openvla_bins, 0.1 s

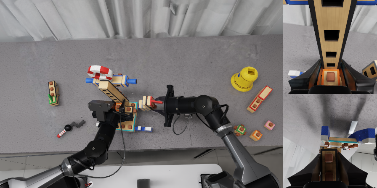R 46 49 779, -71 9 69, -10 97 -23, 31. L -87 31 781, 23 -65 73, 96 3 -27, 31. Camera 888, -2 -42 -91

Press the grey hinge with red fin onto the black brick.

128 128 128 128 128 128 0 128 128 128 128 128 128 0
